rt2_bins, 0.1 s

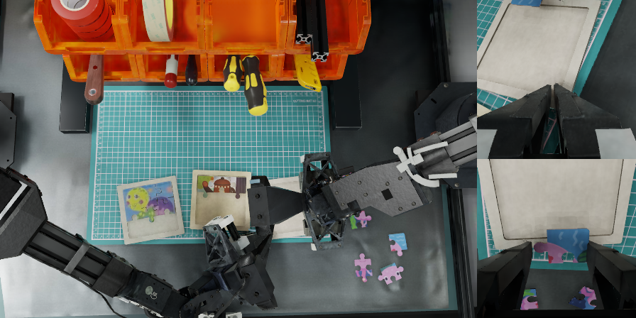R -124 -167 40, 5 -3 -100, 100 8 4, 39. L -181 -81 21, 50 -69 -53, -87 -42 -27, 0. Camera -186 -10 790, 19 -3 -98, -2 -100 3

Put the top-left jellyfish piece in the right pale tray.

0 129 135 127 129 127 127 100 128 128 128 128 128 128 255
